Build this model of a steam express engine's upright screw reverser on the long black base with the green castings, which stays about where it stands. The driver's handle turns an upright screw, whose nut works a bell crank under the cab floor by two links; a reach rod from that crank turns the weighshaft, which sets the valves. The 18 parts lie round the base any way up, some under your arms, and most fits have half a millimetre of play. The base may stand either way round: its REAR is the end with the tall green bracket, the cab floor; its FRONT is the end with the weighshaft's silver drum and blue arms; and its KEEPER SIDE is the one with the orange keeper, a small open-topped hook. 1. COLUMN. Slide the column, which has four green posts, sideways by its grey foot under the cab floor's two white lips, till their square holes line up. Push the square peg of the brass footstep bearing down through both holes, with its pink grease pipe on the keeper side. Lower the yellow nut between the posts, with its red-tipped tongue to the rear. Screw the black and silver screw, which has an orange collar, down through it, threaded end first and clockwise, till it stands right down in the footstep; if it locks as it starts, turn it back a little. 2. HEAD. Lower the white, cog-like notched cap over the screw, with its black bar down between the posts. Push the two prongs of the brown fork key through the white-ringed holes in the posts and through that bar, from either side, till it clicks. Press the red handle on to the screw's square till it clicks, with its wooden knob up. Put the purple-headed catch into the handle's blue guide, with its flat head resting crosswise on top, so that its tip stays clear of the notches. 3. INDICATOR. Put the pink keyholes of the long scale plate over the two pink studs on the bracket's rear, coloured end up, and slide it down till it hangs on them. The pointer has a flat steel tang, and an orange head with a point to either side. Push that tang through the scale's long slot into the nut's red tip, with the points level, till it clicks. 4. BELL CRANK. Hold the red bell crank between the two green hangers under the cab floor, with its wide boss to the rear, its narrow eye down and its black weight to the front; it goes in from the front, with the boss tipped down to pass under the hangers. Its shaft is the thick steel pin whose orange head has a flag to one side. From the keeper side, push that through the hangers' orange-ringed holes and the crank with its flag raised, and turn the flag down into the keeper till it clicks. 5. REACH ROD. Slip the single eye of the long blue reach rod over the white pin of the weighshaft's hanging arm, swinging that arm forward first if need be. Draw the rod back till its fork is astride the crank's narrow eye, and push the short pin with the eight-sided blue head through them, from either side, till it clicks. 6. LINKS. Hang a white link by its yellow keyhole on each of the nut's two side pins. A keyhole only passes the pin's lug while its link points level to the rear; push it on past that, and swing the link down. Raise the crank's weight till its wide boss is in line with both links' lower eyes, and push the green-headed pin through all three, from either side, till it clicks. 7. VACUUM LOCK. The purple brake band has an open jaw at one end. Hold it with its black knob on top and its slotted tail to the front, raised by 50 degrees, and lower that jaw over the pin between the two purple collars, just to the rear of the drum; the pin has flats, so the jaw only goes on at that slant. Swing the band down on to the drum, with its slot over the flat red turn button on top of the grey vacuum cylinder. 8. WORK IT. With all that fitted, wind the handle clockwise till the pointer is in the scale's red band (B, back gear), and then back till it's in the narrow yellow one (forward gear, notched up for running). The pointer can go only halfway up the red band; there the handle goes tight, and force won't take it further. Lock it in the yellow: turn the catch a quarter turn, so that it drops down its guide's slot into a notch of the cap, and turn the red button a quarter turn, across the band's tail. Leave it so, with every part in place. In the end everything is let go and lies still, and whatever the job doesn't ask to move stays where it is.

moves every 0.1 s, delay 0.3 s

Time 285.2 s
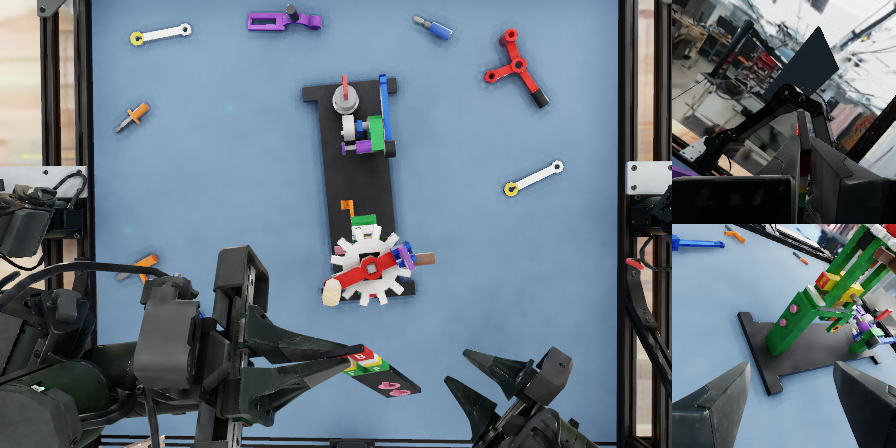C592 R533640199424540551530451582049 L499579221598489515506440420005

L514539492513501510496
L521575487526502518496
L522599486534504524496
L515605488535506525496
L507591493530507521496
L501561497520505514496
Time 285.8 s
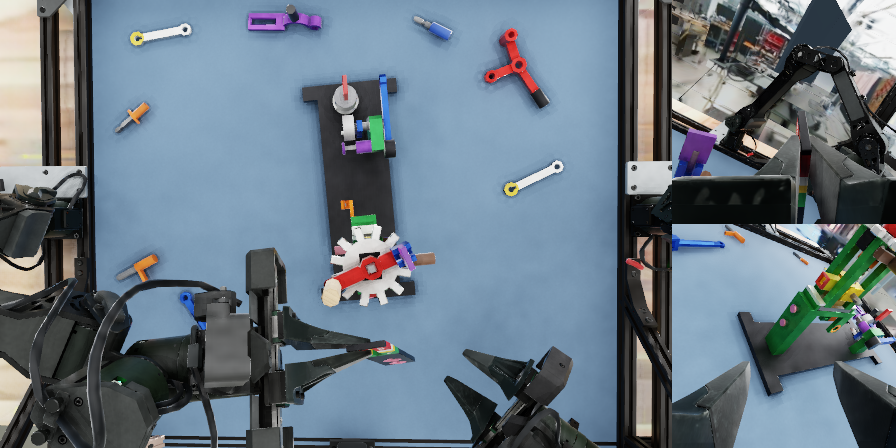C592 R533640199424540551530451582049 L504598217599504512513462408005

L500525499508502506496
L500505500
hold
hold
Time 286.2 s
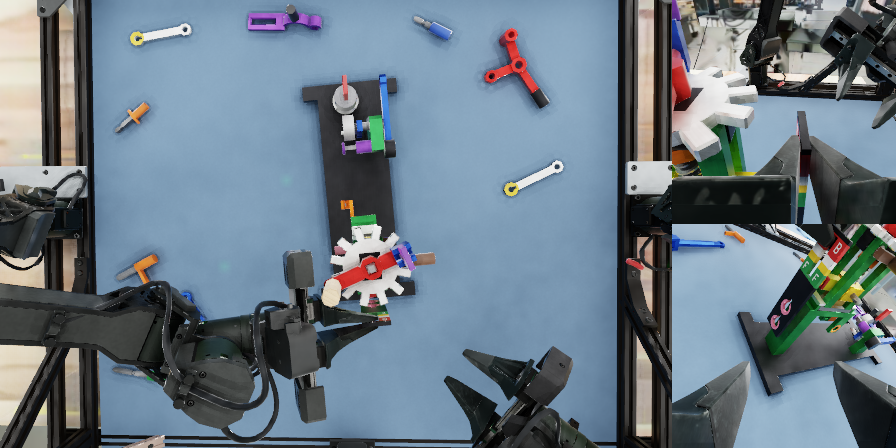C592 R533640199424540551530451582049 L507629215596526509510500400005

hold
L500499502
L499500504
L499500505
L499501505
L499500504
L499500504
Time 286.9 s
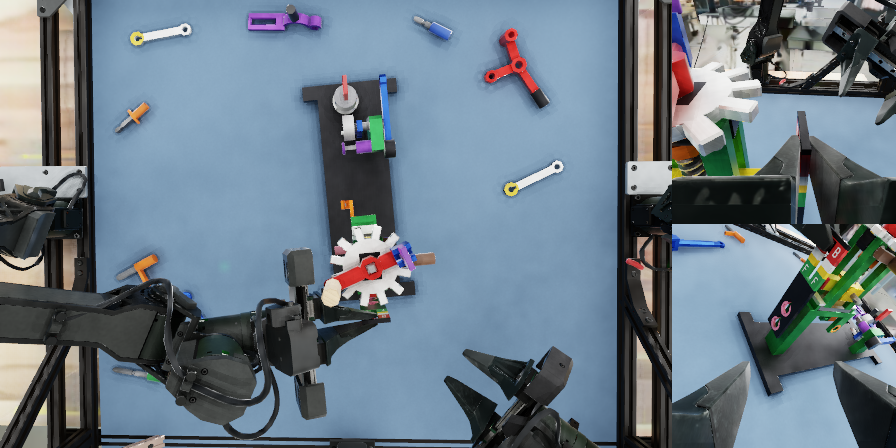C592 R533640199424540551530451582049 L507630215596526509510500400005

L499501504
L499501505
L499500505
L500500504
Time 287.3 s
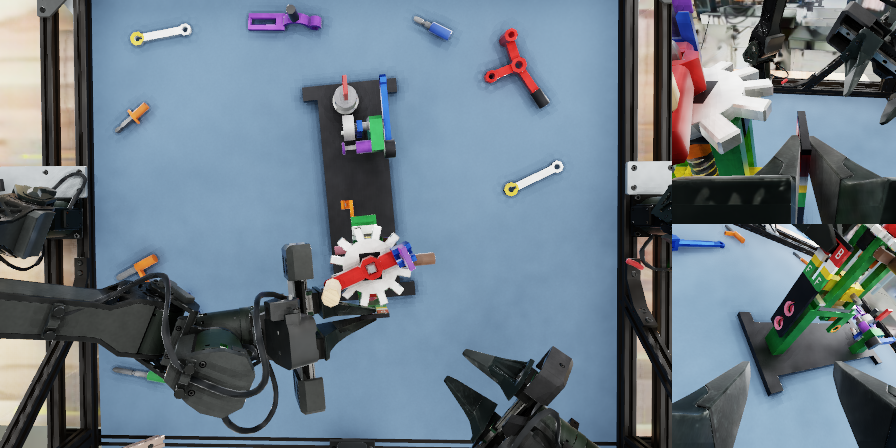C592 R533640199424540551530451582049 L506630217596526509510499401005

L500501504
L499501503
hold
hold
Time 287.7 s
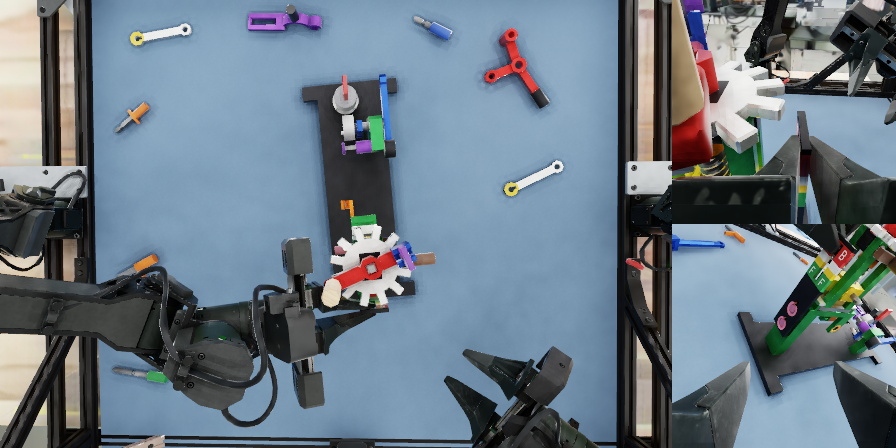C592 R533640199424540551530451582049 L506630218596526509510499400005

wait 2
L500502500
L500503500
L500506500
L500504500
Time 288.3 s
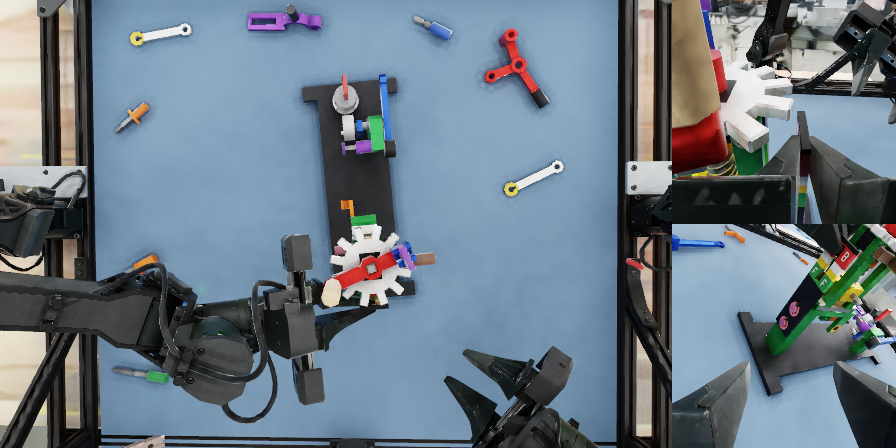C592 R533640199424540551530451582049 L506630219596526509510499400005

L500504499
L500505499
L500505500501499500496
L501504500
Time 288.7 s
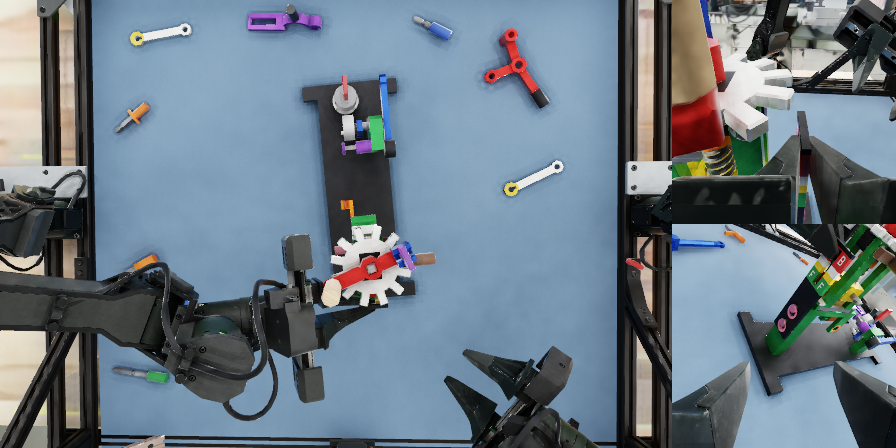C592 R533640199424540551530451582049 L506631219596526509510499400005

L501502500
hold
hold
hold
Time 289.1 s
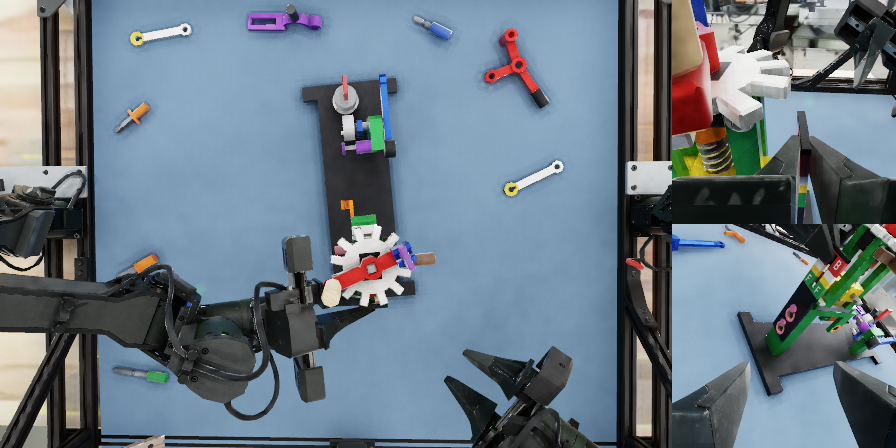C592 R533640199424540551530451582049 L506632219596526510511500401005

hold
hold
hold
L500500500500500500514
L499501500500500500509
L500501501500500500506
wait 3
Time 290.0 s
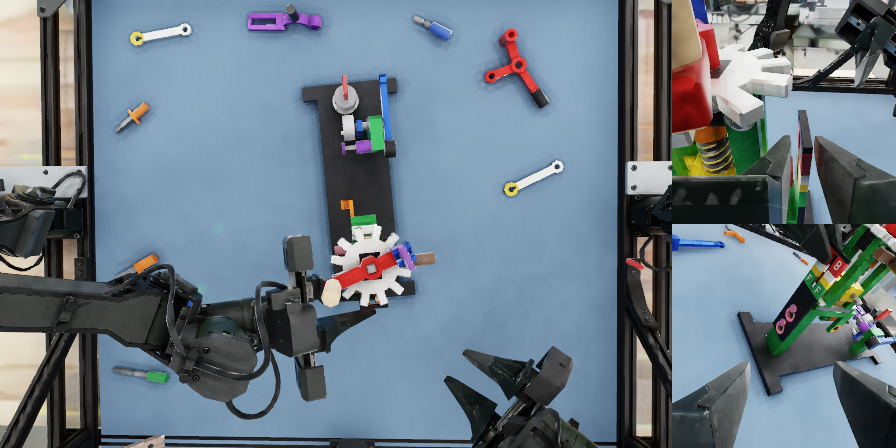C592 R533640199424540551530451582049 L506633219596526510511500401014

L494499499
L489497499
L490497499
L489493499
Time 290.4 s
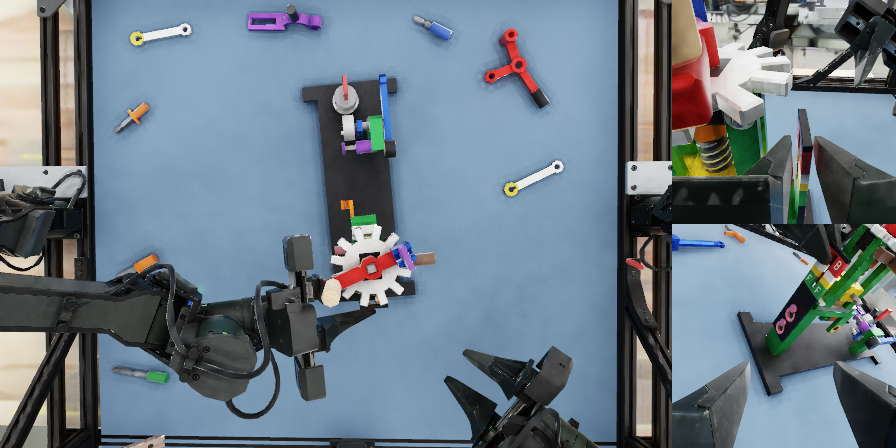C592 R533640199424540551530451582049 L506633219596526510510500401013

L486488498
L481480498
L479476498
L487484500
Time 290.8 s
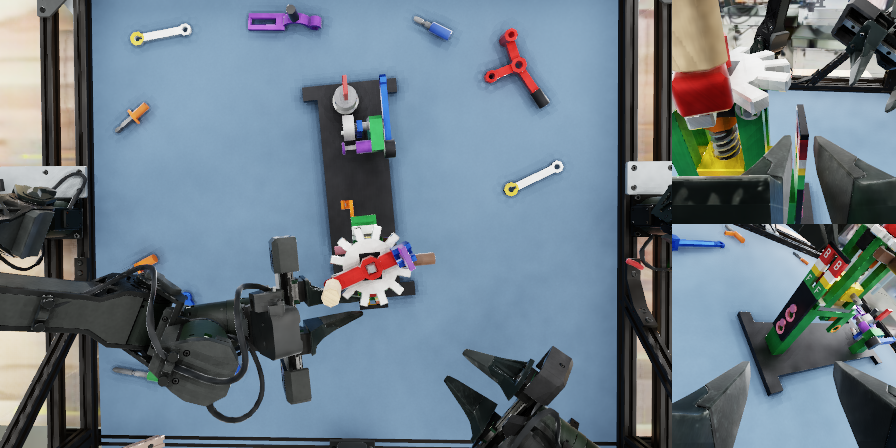C592 R533640199424540551530451582049 L502631219596526510510501401013

L496495501
L500500501
hold
hold
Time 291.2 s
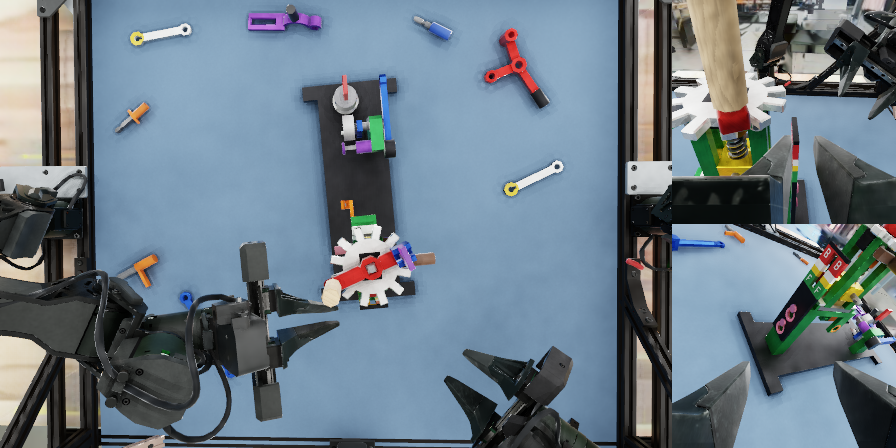C592 R533640199424540551530451582049 L495624218596526510510501401013

L496503504502501502500
L487510514506503505500
L484512517507503505500
L491508509505502503500
L498501501
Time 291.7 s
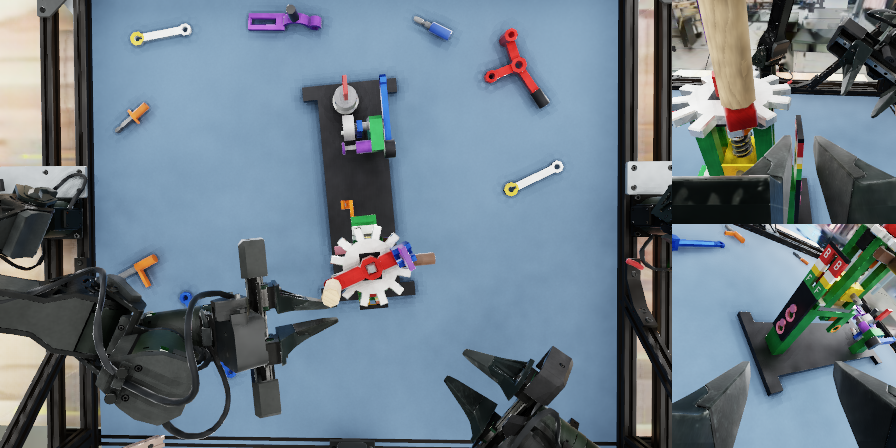C592 R533640199424540551530451582049 L494624219596527510510502401013

hold
hold
hold
hold
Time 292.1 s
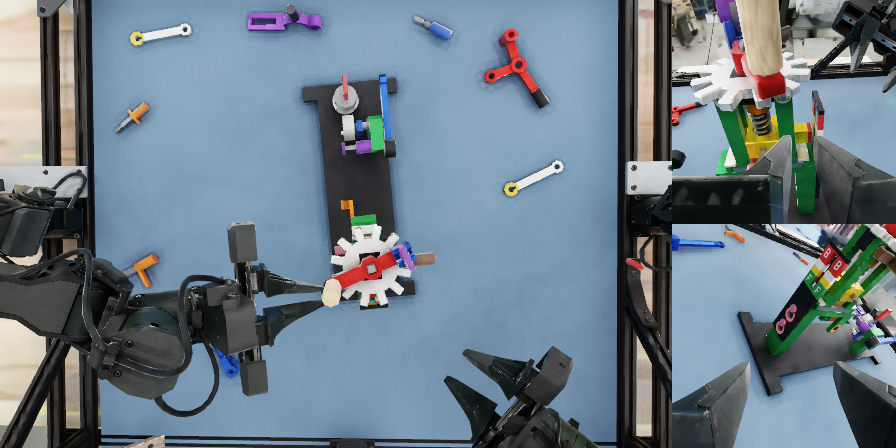C592 R533640199424540551530451582049 L491627223595530509507508401013

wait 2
L500502504500499501500
L500506514502497503500
L499512530504495507500
L496520545505493511500
L491525557505490515500
L483529566505488518500
L473533572504487521500
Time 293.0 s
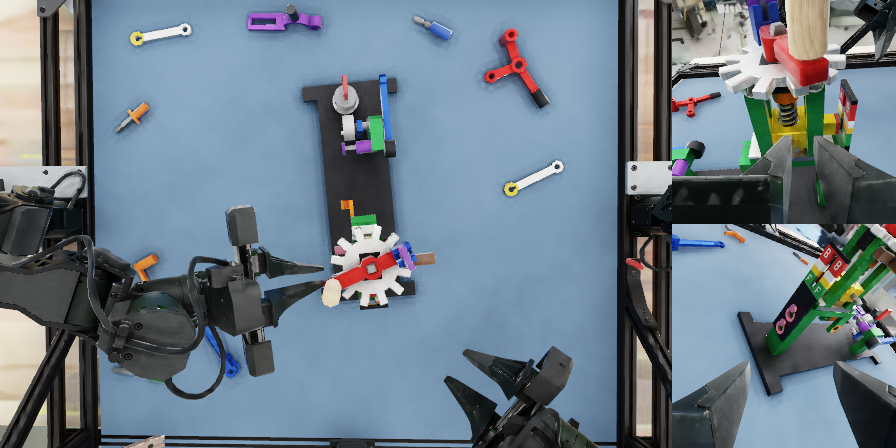C592 R533640199424540551530451582049 L491629228593534514511511401013

L462534574501486523500
L451535572498485525500
L440534565495485525500
L431533557492484525500
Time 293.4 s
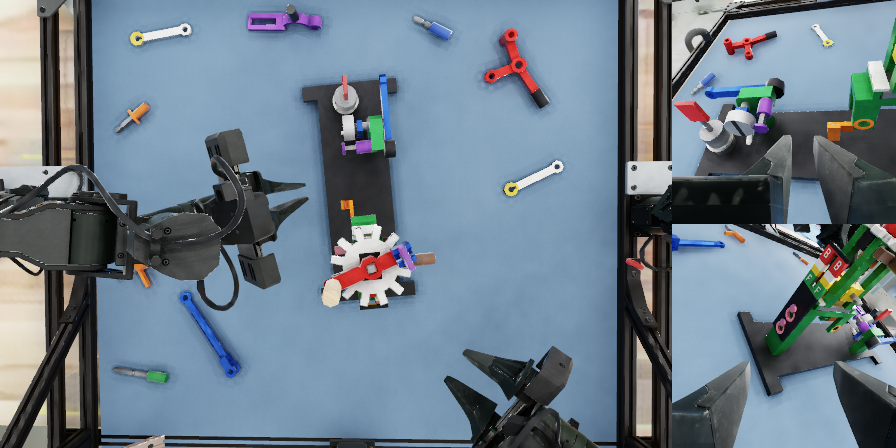C592 R533640199424540551530451582049 L482642258576557532523522405013

L425529545489484523500
L422525532486484521500
L422522520484484519500
L427517508483485516500
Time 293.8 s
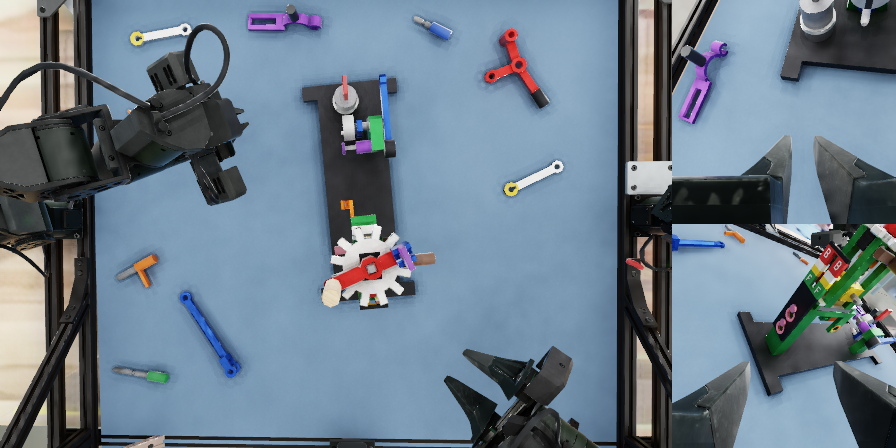C592 R533640199424540551530451582049 L457654283544581539536524410013

L435512497483486513500
L444509490483487510500
L455505487484488507500
L465503486487490504500
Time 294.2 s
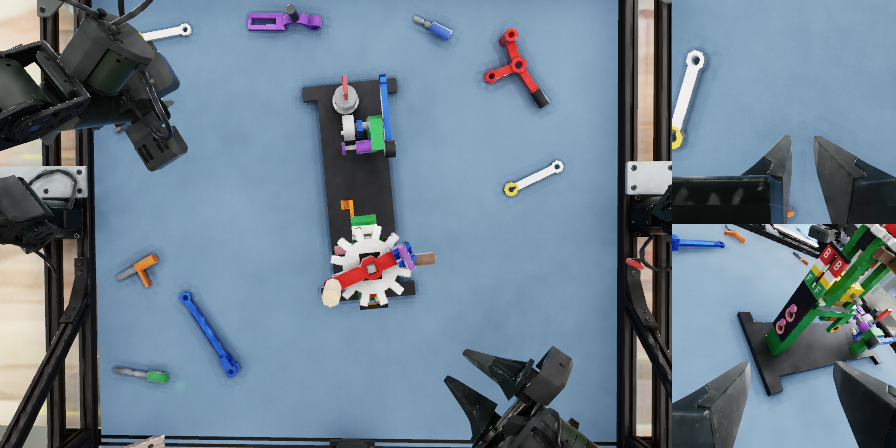C592 R533640199424540551530451582049 L427662289515596525551515415013

L476501488491493502500
L487500492494496501500
L495500497497499501500
hold
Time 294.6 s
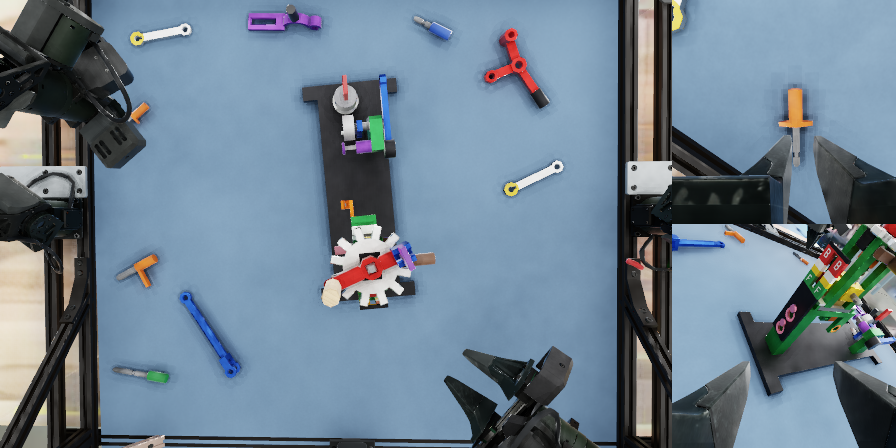C592 R533640199424540551530451582049 L411664285505600509562504422013

hold
hold
hold
hold
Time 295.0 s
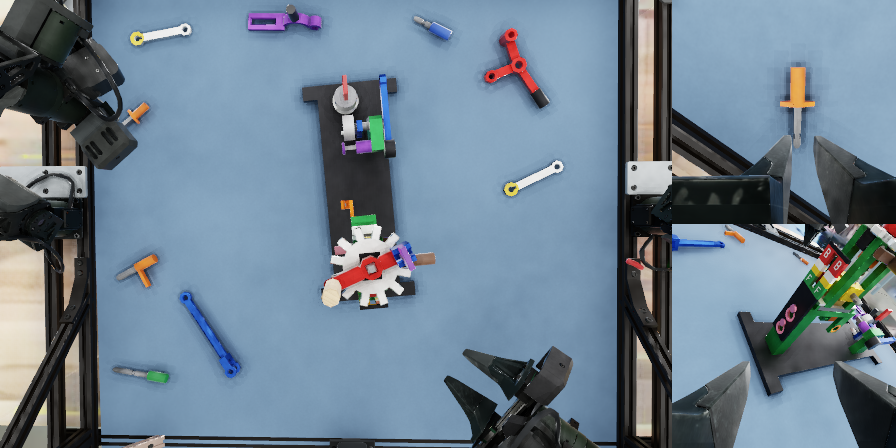C592 R533640199424540551530451582049 L407664283503600503564500423013

hold
L500505500500500500508
L500509500500499499508
L500510500500499499506
L500509501
L500505500
L500505500
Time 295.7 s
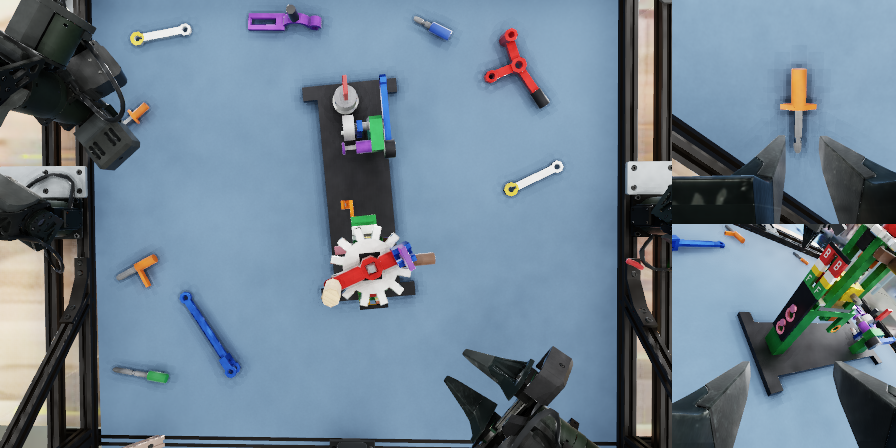C592 R533640199424540551530451582049 L407666283504600504565500424020

L500506500
L500507500
L500506500
L500504500
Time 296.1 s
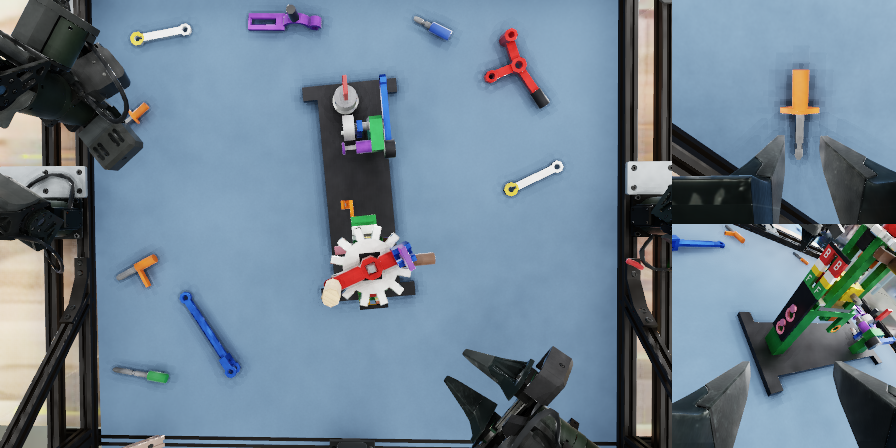C592 R533640199424540551530451582049 L407668283504600504565500424021

L500504500
L500505500
L500506500
L501505500
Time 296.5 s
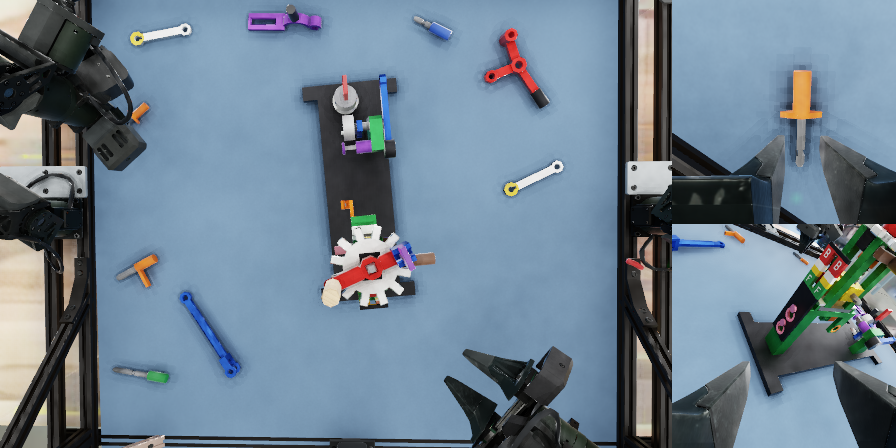C592 R533640199424540551530451582049 L408670283504600504565500424021

L500504500
L500504500
L499505500
L500505499
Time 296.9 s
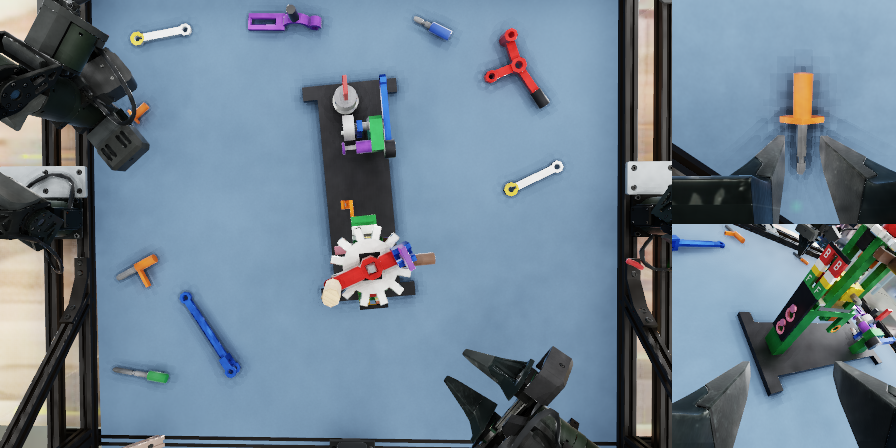C592 R533640199424540551530451582049 L408672283504600504565500424021

L500505500
L500505500
L500503500
hold
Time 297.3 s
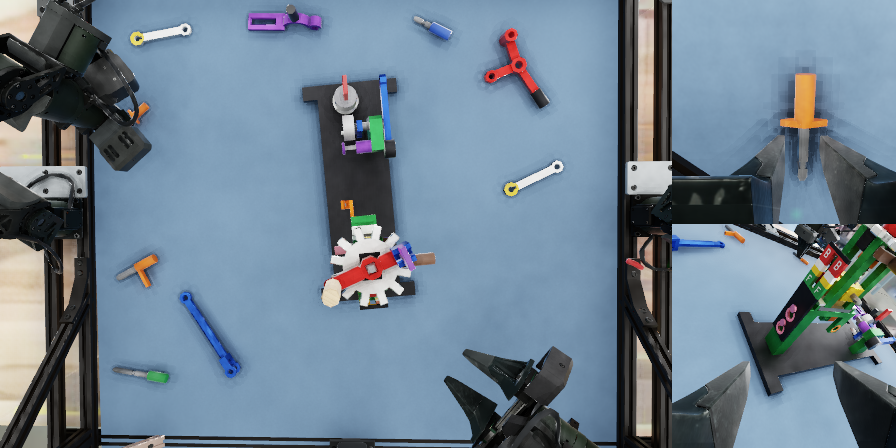C592 R533640199424540551530451582049 L408674283504600504565500424021

hold
hold
L500500500499499500479
L500500500500500500479
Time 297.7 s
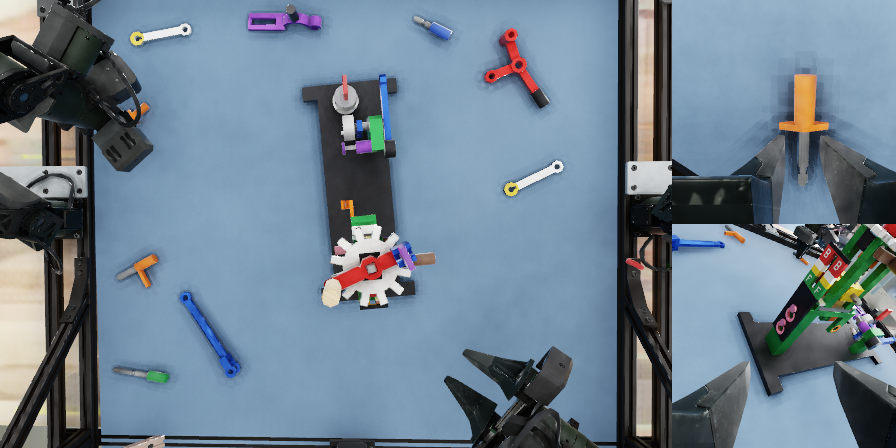C592 R533640199424540551530451582049 L408675283504600504565500424021

L500499501500500499490
hold
hold
hold
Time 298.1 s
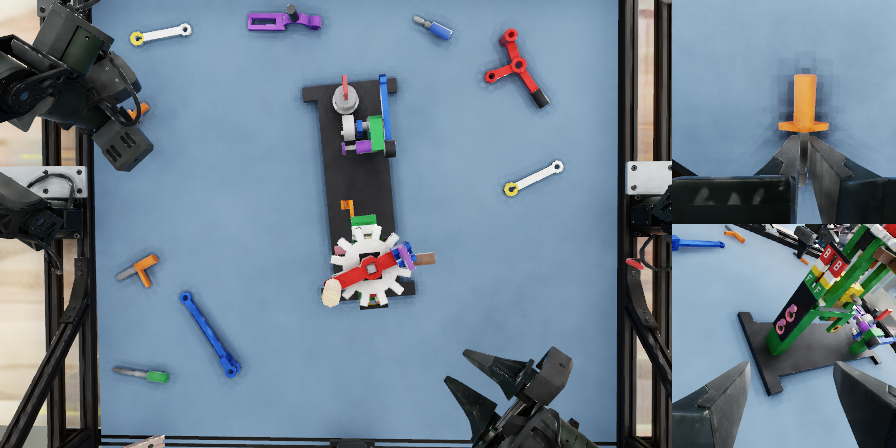C592 R533640199424540551530451582049 L408675283504600503565500424005

L500489500
L500478500501500501496
L500472499
L500472499
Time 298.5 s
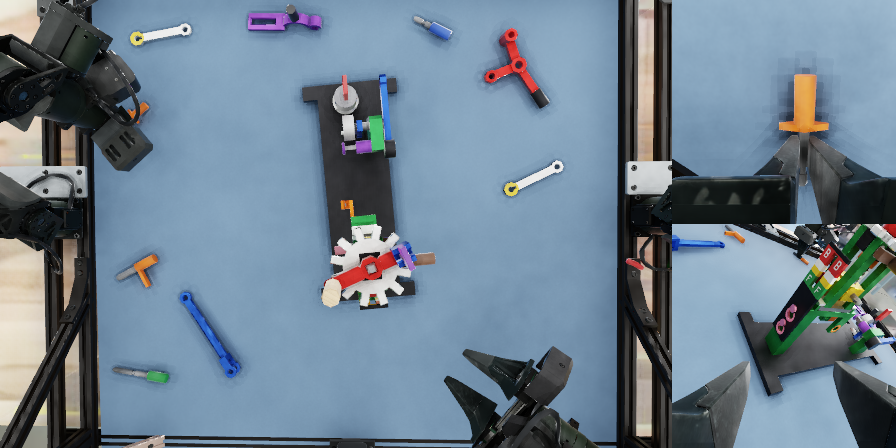C592 R533640199424540551530451582049 L408674284505600504565499424005

L500483500
L499495499
hold
hold
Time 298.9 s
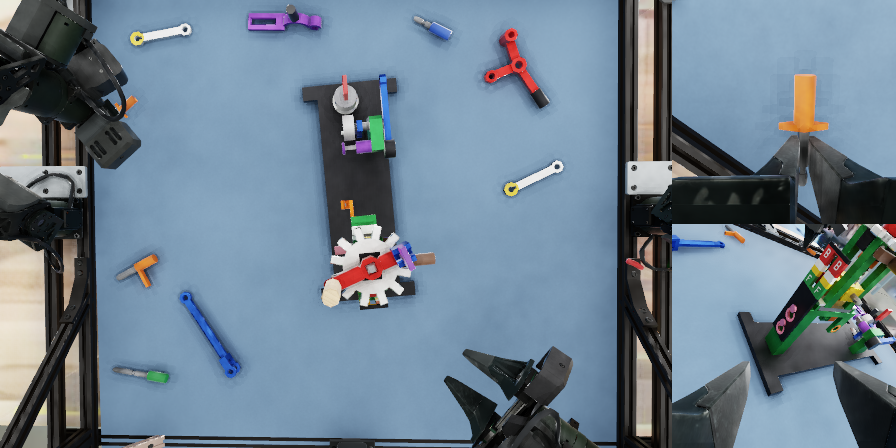C592 R533640199424540551530451582049 L408665283504600504565501424005

L502500501500501499496
L507499505503504498496
L515497510508508497496
L523495514512512496496
L532492517516515495496
L541487518519517493496
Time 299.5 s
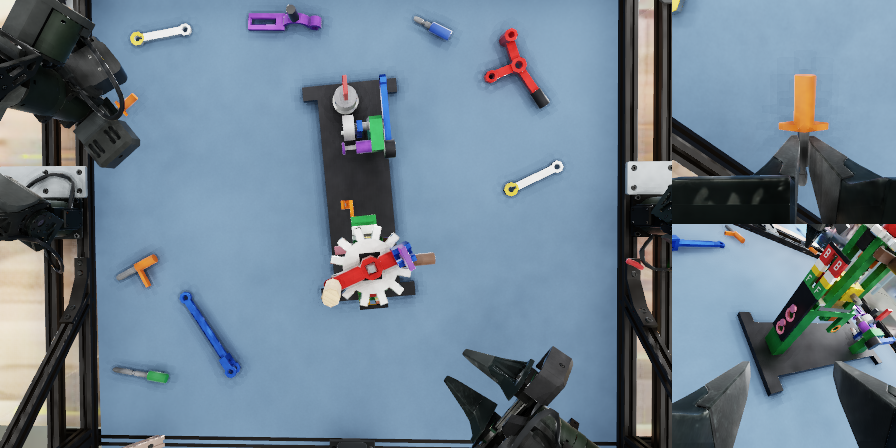C592 R533640199424540551530451582049 L410664284506600507562502422005

L551481515521520491495
L558475510522522488496
L564469502523523486495
L568461494524522484496
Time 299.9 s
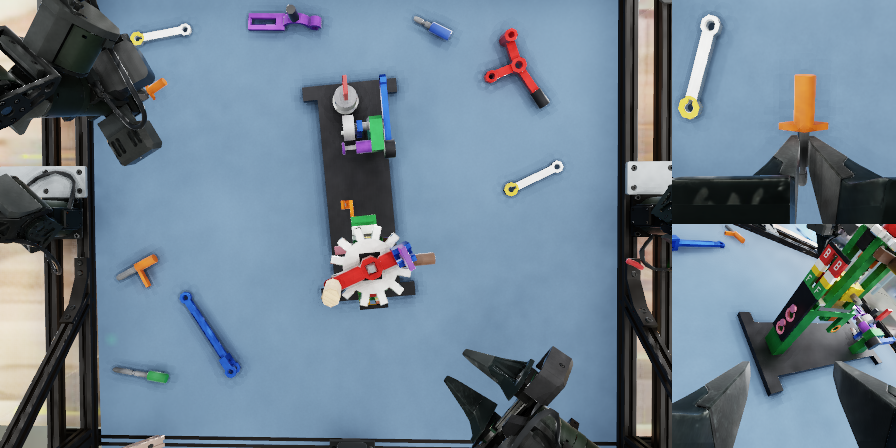C592 R533640199424540551530451582049 L424660291517595526545516412005

L570454483524523481496
L569448472523523479496
L564442461522522477495
L556438451519520475495
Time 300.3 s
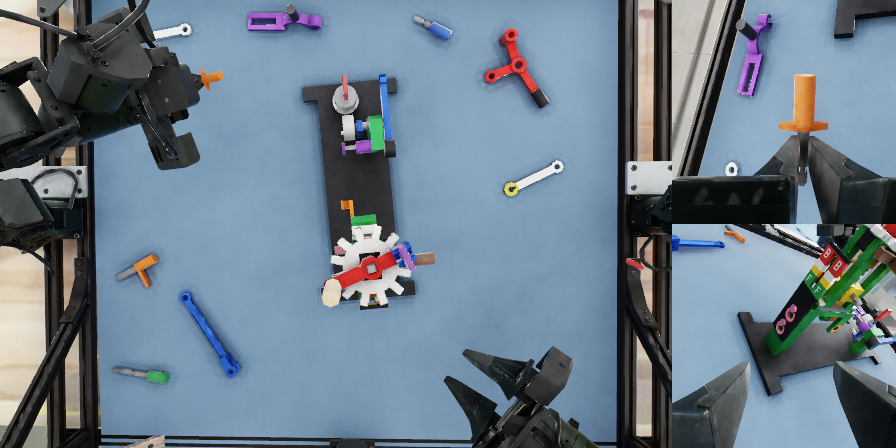C592 R533640199424540551530451582049 L446649292542580543524536410005

L546436444516518474495
L535436438513518474495
L523437437511516475495
L512439438508514475495
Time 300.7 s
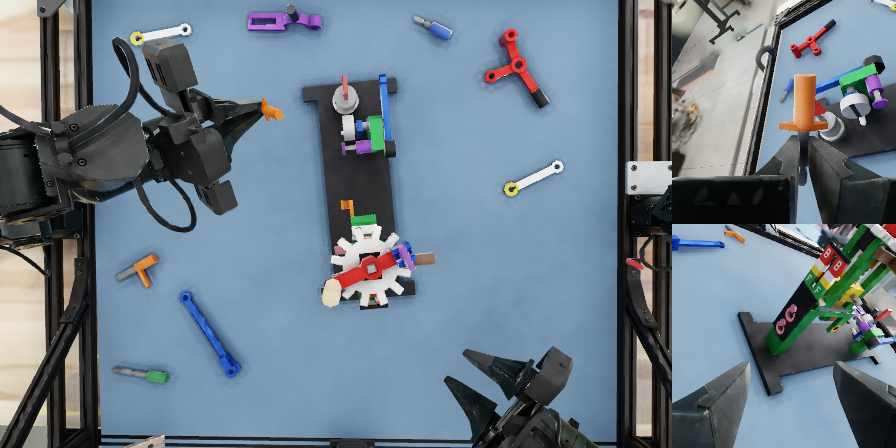C592 R533640199424540551530451582049 L473627278576547545512558419005

L503443442504513476496
L496450448502512478495
L491456455500510481495
L488463463499508484496
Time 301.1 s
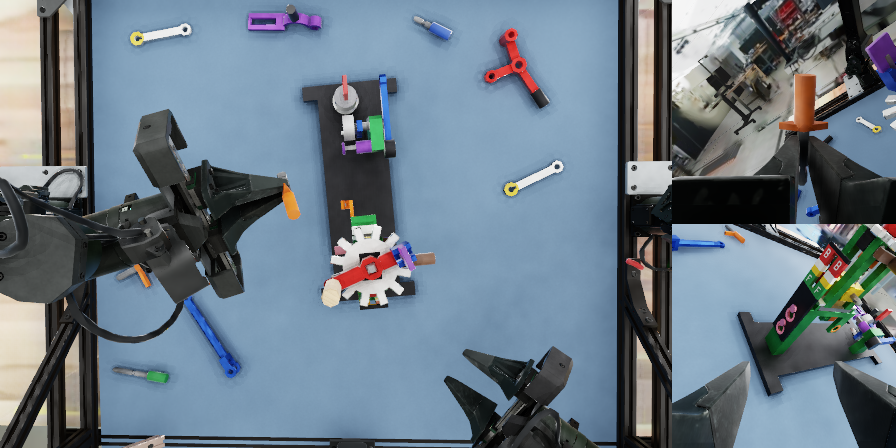C592 R533640199424540551530451582049 L484602253595510530516566426005

L488471472498506488495
L490479481498504491495
L494488489499502495495
L498495496
